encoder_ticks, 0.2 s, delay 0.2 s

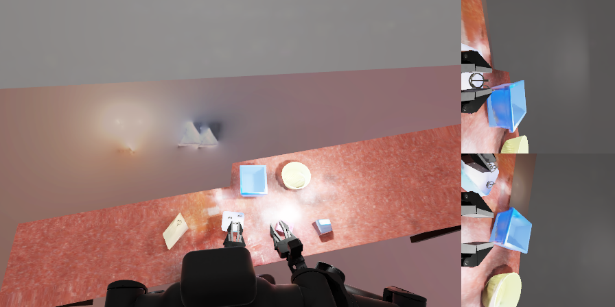R joints 32 -67 39 -119 -30 -28 -37, 271 -224 168, 91 28 -31, 29 -96 0, 33. L joints 2 8 -66 -69 -2 -25 60, 300 -61 92, 99 -12 -7, -13 -99 -7, 22. Camera 37 -30 1344, 43 -2 -90, -6 -100 0
2410,1285,2497,690,1708,1733,1628,33,2069,2144,1296,1268,2025,1758,2735,22

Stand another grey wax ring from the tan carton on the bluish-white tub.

2410,1285,2497,690,1708,1733,1628,34,2029,2093,1262,1391,2047,1658,2797,18
